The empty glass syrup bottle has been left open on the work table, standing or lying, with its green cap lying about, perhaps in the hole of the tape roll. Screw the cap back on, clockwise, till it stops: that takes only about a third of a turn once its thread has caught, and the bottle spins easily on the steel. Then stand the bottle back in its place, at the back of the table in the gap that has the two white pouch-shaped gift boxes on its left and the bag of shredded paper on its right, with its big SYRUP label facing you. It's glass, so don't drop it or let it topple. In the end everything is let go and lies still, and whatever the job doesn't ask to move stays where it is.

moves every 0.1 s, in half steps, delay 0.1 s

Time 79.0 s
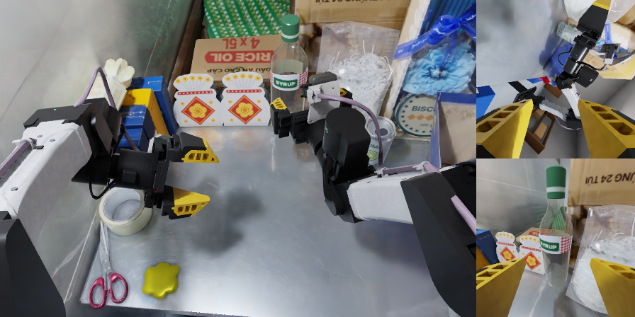C554 R521629382477506597597500523092 L480620328592539505531421553064

done
